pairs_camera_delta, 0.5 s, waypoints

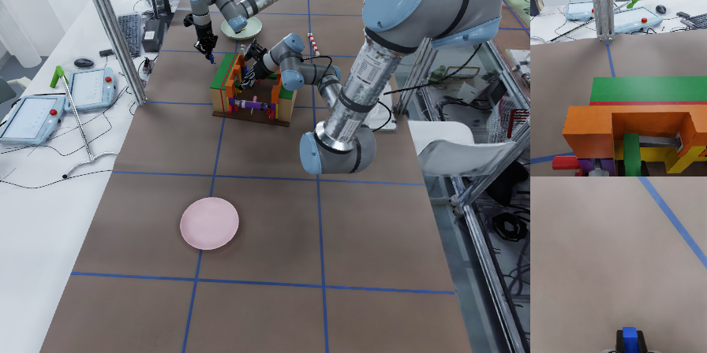R -275 -589 1593, 1 58 82, 68 -60 42, 14. L -99 -381 1375, -67 31 68, 21 -80 57, 17. Camera 1026, 0 -58 -82

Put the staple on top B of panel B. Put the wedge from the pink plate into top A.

R: grip=-14 | L: position x=+3 y=-5 z=+6 rotation rx=-0.1 ry=+0.0 rz=-0.1 grip=-17
